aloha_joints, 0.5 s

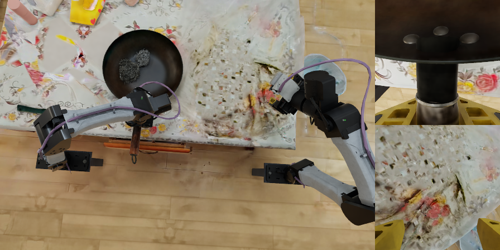R joints 27 68 72 -57 0 -37, 270 -320 263, 55 29 -79, 79 -50 37, 67. L joints -62 115 89 -74 -6 -60, 170 169 76, 1 20 -98, -4 -98 -20, 26. Camera -3 1 1036, 17 -3 -98, 6 -100 4
[-1.087, 2.013, 1.550, -1.286, -0.102, -1.055, 0.28, 0.479, 1.179, 1.255, -0.986, 0.000, -0.637, 0.71]

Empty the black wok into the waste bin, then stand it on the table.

[-1.237, 2.100, 1.709, -1.259, -0.097, -0.912, 0.00, 0.754, 1.099, 1.073, -0.729, 0.054, -0.844, 0.70]
